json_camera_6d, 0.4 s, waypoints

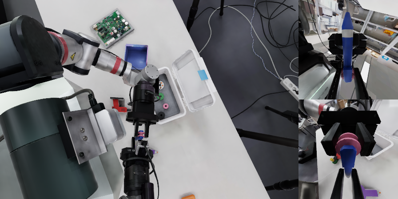R -51 168 702, -6 -72 69, 96 15 24, 16. L -29 126 639, -5 91 -41, 96 16 23, 27. Camera 918, 0 -15 -99
{"right": {"position": [-0.051, 0.168, 0.702], "rotation": [0.274, -0.678, -0.682, 0.960, 0.149, 0.237], "gripper": 0.016}, "left": {"position": [-0.029, 0.126, 0.639], "rotation": [-0.278, 0.386, 0.880, 0.959, 0.157, 0.235], "gripper": 0.027}}

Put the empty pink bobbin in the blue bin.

{"right": {"position": [-0.051, 0.169, 0.703], "rotation": [0.275, -0.678, -0.681, 0.960, 0.151, 0.237], "gripper": 0.000}, "left": {"position": [-0.021, 0.115, 0.614], "rotation": [-0.277, 0.390, 0.878, 0.960, 0.155, 0.234], "gripper": 0.000}}
